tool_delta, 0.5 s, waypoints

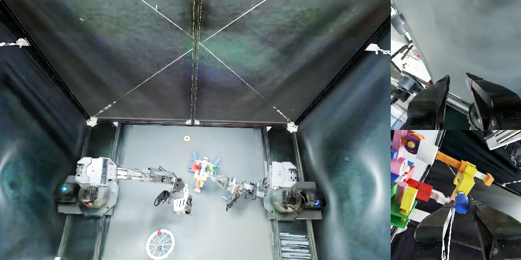R 115 1146 284, -96 2 27, -14 -89 -43, 17. L 10 1162 124, 35 77 -53, 10 53 84, 22. Camera 1269, 2 90 43, 100 -3 0

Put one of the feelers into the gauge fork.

R500500500498503499483 L500500500500500500501
